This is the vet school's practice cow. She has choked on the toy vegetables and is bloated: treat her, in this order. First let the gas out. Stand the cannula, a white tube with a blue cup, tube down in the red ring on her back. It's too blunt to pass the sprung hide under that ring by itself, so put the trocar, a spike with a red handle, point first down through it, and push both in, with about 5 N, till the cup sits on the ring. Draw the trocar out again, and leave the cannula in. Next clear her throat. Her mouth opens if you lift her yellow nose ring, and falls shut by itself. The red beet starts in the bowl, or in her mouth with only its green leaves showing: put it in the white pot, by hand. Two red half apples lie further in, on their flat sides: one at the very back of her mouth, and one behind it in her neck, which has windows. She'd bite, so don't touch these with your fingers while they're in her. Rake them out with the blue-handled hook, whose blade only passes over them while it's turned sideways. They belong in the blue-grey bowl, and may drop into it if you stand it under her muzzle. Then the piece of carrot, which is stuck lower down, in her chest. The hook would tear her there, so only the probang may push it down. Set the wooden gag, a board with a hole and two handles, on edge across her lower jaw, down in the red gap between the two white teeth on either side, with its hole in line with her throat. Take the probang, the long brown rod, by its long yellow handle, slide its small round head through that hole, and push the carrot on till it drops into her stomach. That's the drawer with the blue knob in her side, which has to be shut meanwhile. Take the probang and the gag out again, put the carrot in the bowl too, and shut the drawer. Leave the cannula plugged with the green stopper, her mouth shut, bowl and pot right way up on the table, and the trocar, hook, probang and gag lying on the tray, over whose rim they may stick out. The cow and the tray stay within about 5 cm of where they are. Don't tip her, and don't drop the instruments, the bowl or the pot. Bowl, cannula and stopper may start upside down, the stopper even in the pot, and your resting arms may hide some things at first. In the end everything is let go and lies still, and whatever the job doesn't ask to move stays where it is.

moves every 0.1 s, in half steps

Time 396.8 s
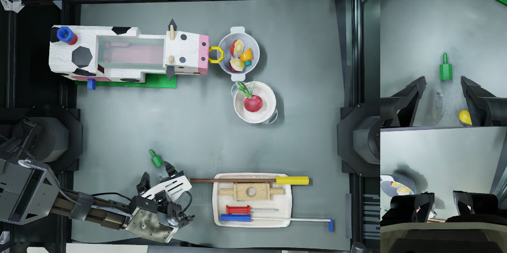C587 R567679336480584449402483511027 L462699225475587543587500549054

L507502504
L505502503
L505502503
L505502503
L505500503
L505500503
L505500503
L505502503
L505502503
L505500503
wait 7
L497516505498498500500
L493530511500496502500
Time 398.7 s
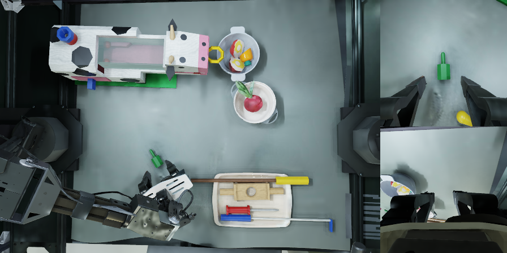C587 R567679336480584449402483511027 L463701226476587543586499550054

L489530512
L486530513
L486526513
L486526513
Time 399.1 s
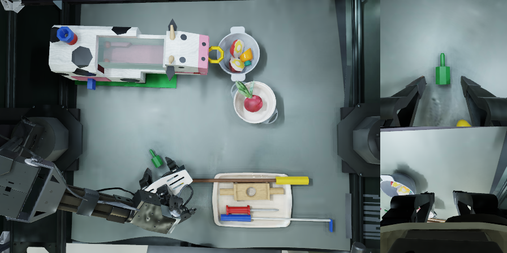C587 R567679336480584449402483511027 L462705228475587542586500551054

L489522512
L487520509
L488520507
L488520507
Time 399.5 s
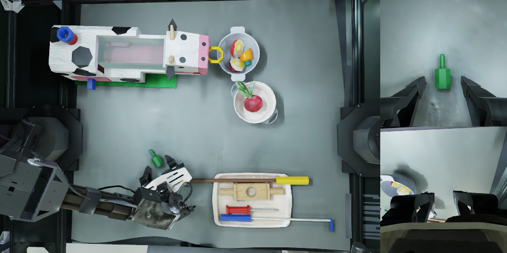C587 R567679336480584449402483511027 L461708229475587542586500551054

L488516507
L490508506501498502460
L491502502501500502460
L491502502501500502460
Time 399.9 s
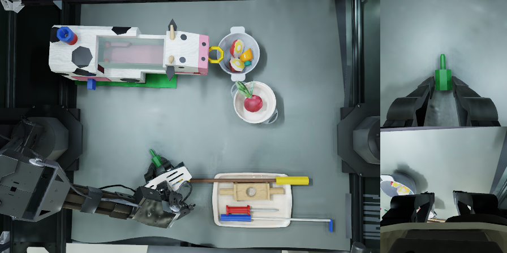C587 R567679336480584449402483511027 L461709229475587542586499552025

L491502502501500502476
L491502502500500502477
L491502502500500502477
L491504502
L491502502
L491502502
L491502502
L491502502
L491502502
L491502502
L491502502
L493502502
L491502502
L493502502
L493502502
L493502502
L493502502
L493502502
L493502502
L496474499
L500446498498500500490
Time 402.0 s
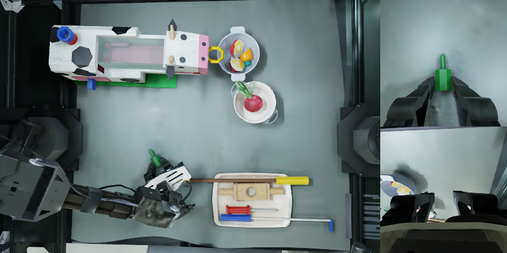C587 R567679336480584449402483511027 L460708229473587542585500552024

L503420505497500497490
L508402508492498492490
L501392529484494488490
L497386547477492486490
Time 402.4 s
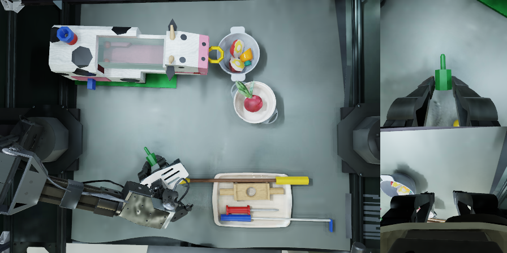C587 R567679336480584449402483511027 L460694232475590537584501554024

L486392566469490482490
L478402579467486482490
L474412580466486479490
L472418580465486477490
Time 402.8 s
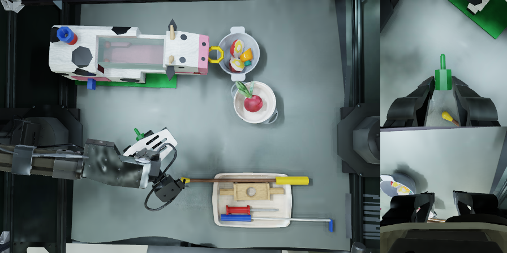C587 R567679336480584449402483511027 L457677246483597517580504560024

L469424577465486475490
L469428575465486475490
L468434572466486473490
L466436572467486473490
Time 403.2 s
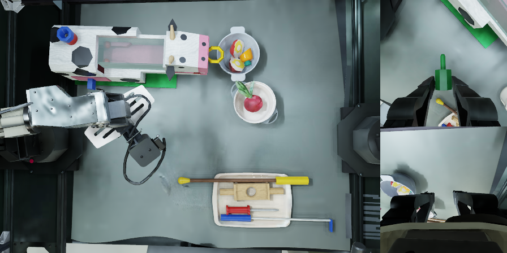C587 R567679336480584449402483511027 L451665260498600495575505565024

L464436571468486471490
L466434572470486470490
L466434572471486466490
L466434570472486464490
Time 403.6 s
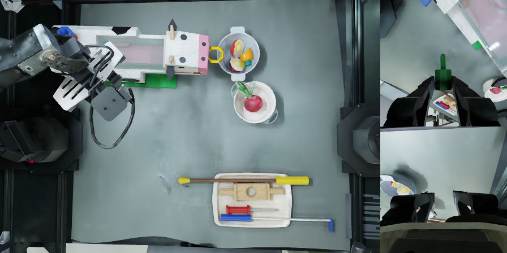C587 R567679336480584449402483511027 L444656273516596477570505571024

L468440564473486467490
L469444560475488469490
L481456545482492475490
L479460544482492475490
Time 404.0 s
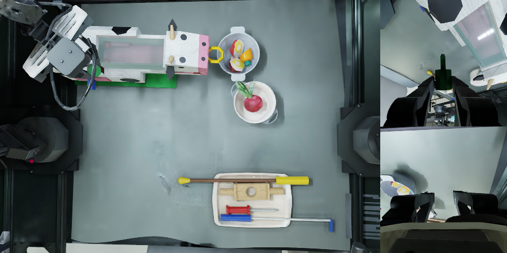C587 R567679336480584449402483511027 L437648283534588467565504576024

L476460548483492471490
L479466544485492476490
L474466547484492473490
L471462549483492471490
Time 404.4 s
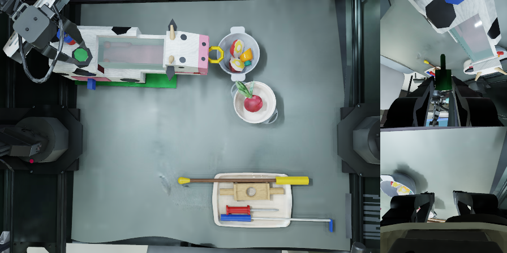C587 R567679336480584449402483511027 L432643290548579461561502579024

L475468541485494476490
L470470546486492474490
L468470548483494467490
L473476541488494474490
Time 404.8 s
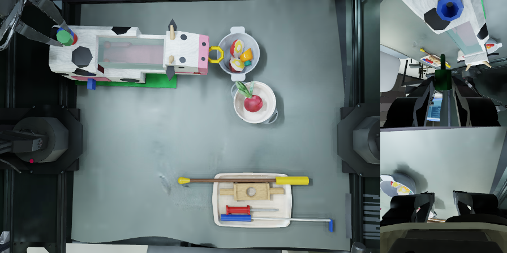C587 R567679336480584449402483511027 L425639298561567458556502583024

L469482542488492474490
L472486538486494472490
L475490535490494475490
L478502530493496480490
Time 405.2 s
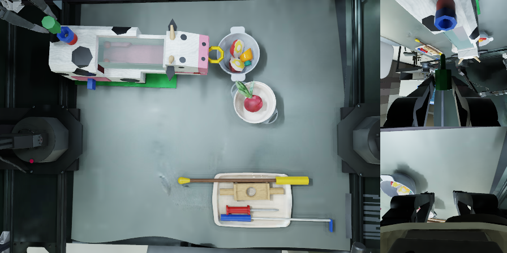C587 R567679336480584449402483511027 L419639304571556457551501586024

L484510521492498482490
L485514517492498484490
L489512512493498486490
L499512506496500491490
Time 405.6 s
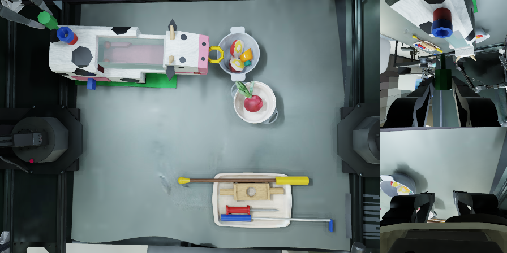C587 R567679336480584449402483511027 L417641307575550457549500587024

L502516500497502495490
L504518501
L502518500
L502518500
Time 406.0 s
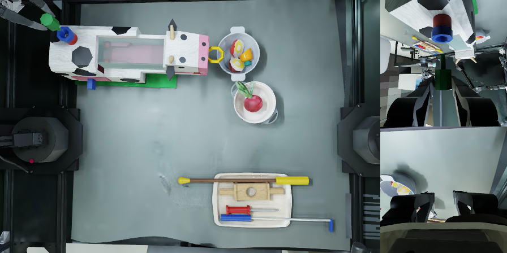C587 R567679336480584449402483511027 L416643307575549457550500587024

L502518500
L502512500
L504506501
L504502501
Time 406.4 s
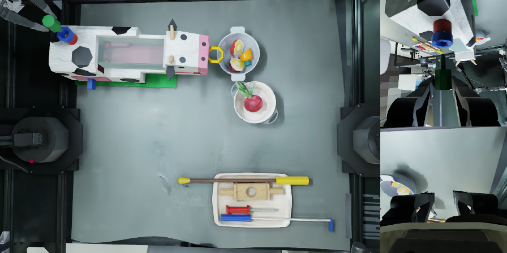C587 R567679336480584449402483511027 L416645307576549457550501587024

L504502501
hold
hold
hold
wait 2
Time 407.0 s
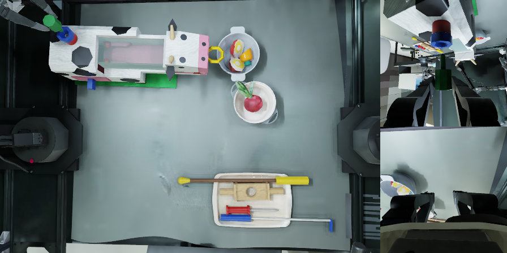C587 R567679336480584449402483511027 L417646307576548456550500587024

hold
hold
hold
L497510497502498500490
L491518496
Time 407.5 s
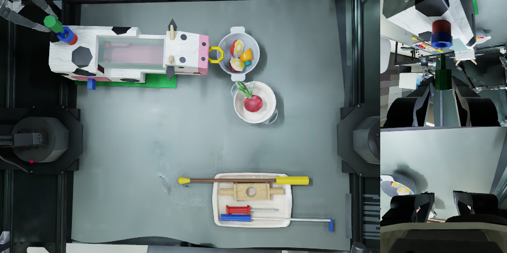C587 R567679336480584449402483511027 L417646307576547456550500587024

L490524498
L492526500
L493526502
L496526501
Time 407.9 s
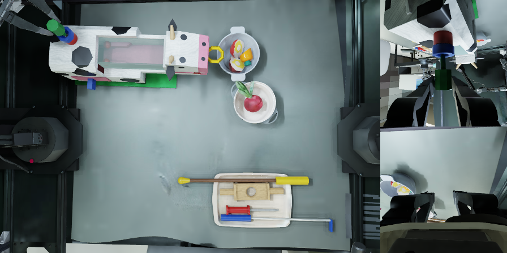C587 R567679336480584449402483511027 L416651306576548457550499587024

L496528501
L496528501
L496524501
L496520501
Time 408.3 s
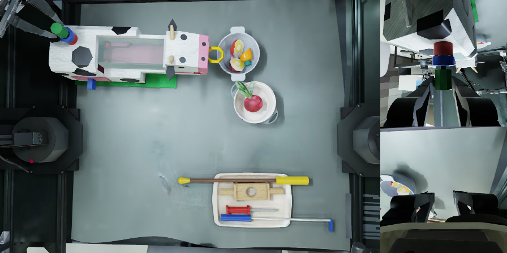C587 R567679336480584449402483511027 L416655306576548457550499587024

L496520501
L498520501
L498520501
L496516501
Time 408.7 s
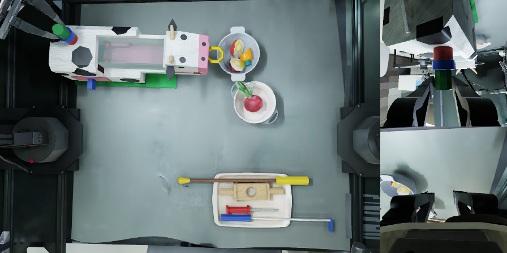C587 R567679336480584449402483511027 L416656306577547457549498587024

L498512501
L497510503501500504490
L497510503
L498510501
L498510501
L498510501
L498510501
L497512503
L497512503
L498510501
L498510501
L498510501
L497512503
L497512503501500504522
L498510501501500504522
L498510501501500504518
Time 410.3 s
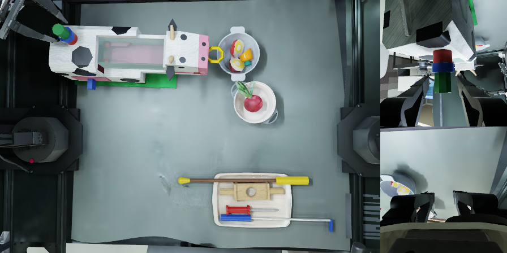C587 R567679336480584449402483511027 L415657307577548458549498587044

L500504500
L488486507
L476470513
L468452519
